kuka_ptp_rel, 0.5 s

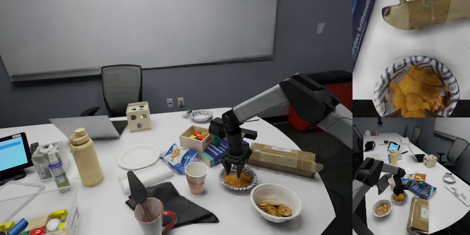R joints 9 149 113 -54 14 84, 472 76 53, 5 -23 -97, -97 -26 1, 39. Camera 17 596 620, 77 -48 -41, -56 -82 -10

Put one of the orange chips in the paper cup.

PTP_REL {A1 -0.27, A2 2.52, A3 0.93, A4 0.69, A5 -0.01, A6 0.54}
